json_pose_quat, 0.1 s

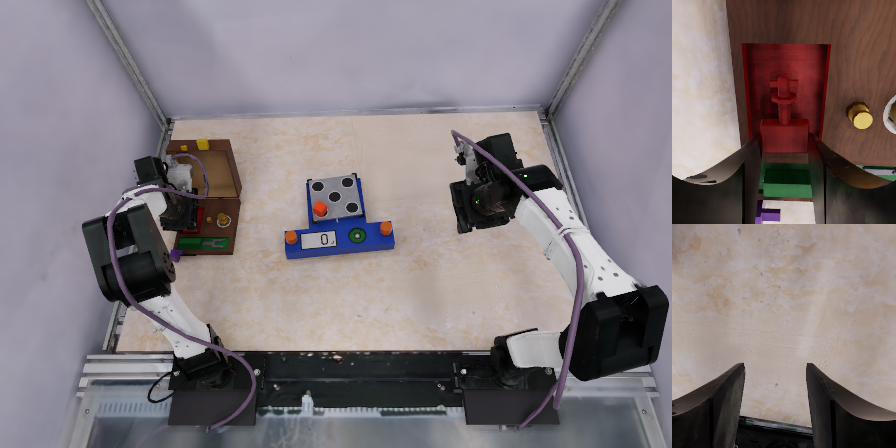R 275 -244 170, 40 9 -91, 22 -98 0, 44. L 360 430 35, 42 3 -91, 1 -100 -3, 33. Camera -169 10 967, 49 4 -87, 0 -100 -4
{"right": {"position": [0.275, -0.244, 0.170], "rotation": [0.024, -0.973, -0.106, -0.206], "gripper": 0.044}, "left": {"position": [0.360, 0.430, 0.035], "rotation": [0.014, -0.976, -0.002, -0.215], "gripper": 0.033}}

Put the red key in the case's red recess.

{"right": {"position": [0.274, -0.244, 0.170], "rotation": [0.024, -0.973, -0.106, -0.205]}, "left": {"position": [0.367, 0.429, 0.037], "rotation": [0.010, -0.973, 0.001, -0.229], "gripper": 0.000}}
